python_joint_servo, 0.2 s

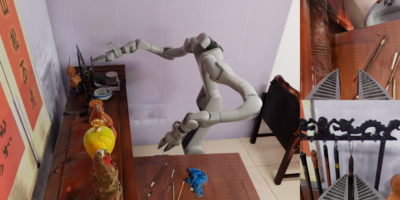R joints -48 -49 -3 -103 55 -42 -1, 770 -330 568, 94 21 -25, 21 -98 -1, 8. L joints 141 51 -46 -131 19 -5 -49, 313 362 271, 44 -25 -86, -87 10 -48, 36. Camera 517 1572 1486, -8 -82 -56, -99 10 0
right.servo_j([-0.842, -0.861, -0.051, -1.792, 0.954, -0.735, -0.010])
right.gripper.move(0.008)
left.servo_j([2.455, 0.888, -0.803, -2.284, 0.332, -0.083, -0.853])
left.gripper.move(0.036)

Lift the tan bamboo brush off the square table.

right.servo_j([-0.841, -0.861, -0.052, -1.792, 0.953, -0.733, -0.010])
right.gripper.move(0.000)
left.servo_j([2.463, 0.994, -0.819, -2.104, 0.345, -0.211, -0.922])
left.gripper.move(0.037)
